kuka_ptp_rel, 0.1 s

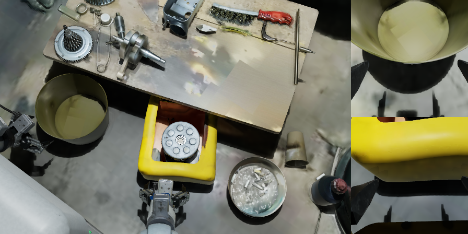R joints -91 51 3 105 20 -24 3, 275 -157 111, 51 31 -80, 52 -86 0, 101. L joints 114 -42 -11 -113 -37 8 -21, 190 255 138, 57 -13 -81, -22 -97 0, 101. Camera 155 -278 1476, 22 16 -96, 58 -82 0

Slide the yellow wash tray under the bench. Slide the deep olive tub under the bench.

R: PTP_REL {A1 1.02, A2 1.30, A3 -0.80, A4 -3.14, A5 -0.76, A6 2.71, A7 -0.28}
L: PTP_REL {A1 -1.96, A2 -1.11, A3 1.20, A4 2.86, A5 0.87, A6 -0.76, A7 1.43}
